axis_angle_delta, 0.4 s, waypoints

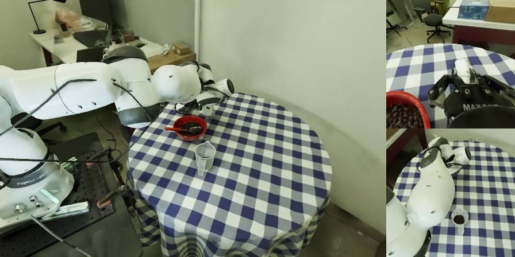R 640 246 23, -35 70 -62, 90 44 0, 41. Camera 194 -562 672, 41 64 -65, 84 -54 0

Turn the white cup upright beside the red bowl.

position: 0.1 0.0 -0.1; rotation: 0.46 0.06 -0.89 0.2; gripper: 0.0
